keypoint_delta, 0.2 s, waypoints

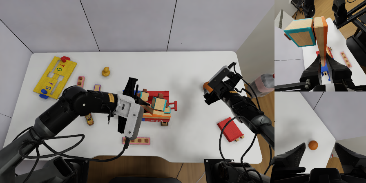R 314 698 343, -4 63 78, 67 -56 49, 96. L 5 537 179, 71 69 14, -23 42 -88, 16. Camera 854, -3 92 40, 100 4 0

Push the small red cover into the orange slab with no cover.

R523514497520521475532523480 L500500501504494512497507485
